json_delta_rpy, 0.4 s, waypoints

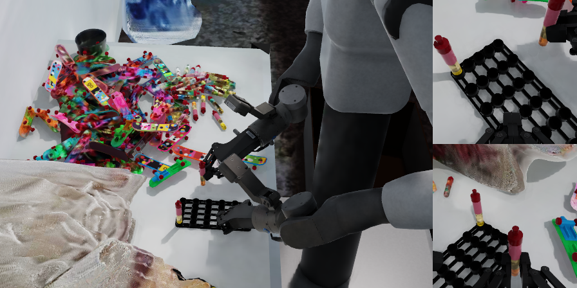R 292 7 58, 75 57 -32, 61 -80 0, 9. L 254 97 23, 60 -51 -61, -64 -76 0, 0. Camera 213 945 1010, 4 -74 -68, -100 -6 0

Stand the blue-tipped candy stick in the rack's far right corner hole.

{"right": {"position": {"x": 37.0, "y": 29.0, "z": -6.4}, "rotation": {"roll": -3.6, "pitch": 4.8, "yaw": -0.1}, "grip": 0.00}, "left": {"position": {"x": -0.1, "y": 0.1, "z": -0.1}, "rotation": {"roll": 0.0, "pitch": -0.1, "yaw": 0.0}}}
